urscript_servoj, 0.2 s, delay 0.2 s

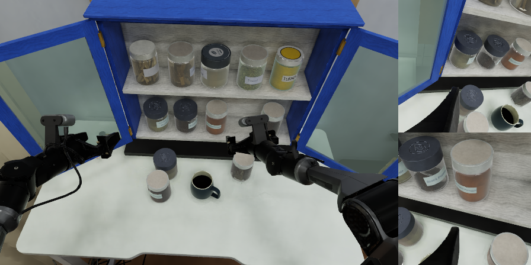R joints 24 101 -51 23 -11 -16, 428 -120 294, 77 28 -57, 29 -95 -7, 99. L joints 17 59 -38 -71 35 66, 318 272 416, 83 -35 -43, -22 -92 32, 99. Camera -90 4 965, 62 2 -79, 4 -100 0
servoj([0.4151, 1.7710, -0.8982, 0.4026, -0.1985, -0.2875]) # right
rq_move(1) # right
servoj([0.3034, 1.0222, -0.6594, -1.2425, 0.6162, 1.1443]) # left
rq_move(1) # left

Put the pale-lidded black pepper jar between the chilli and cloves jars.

servoj([0.5804, 1.9090, -0.9270, 0.4675, -0.3730, -0.2684]) # right
rq_move(0) # right
servoj([0.6517, 0.9527, -0.7639, -1.1704, 0.8786, 1.3405]) # left
rq_move(0) # left
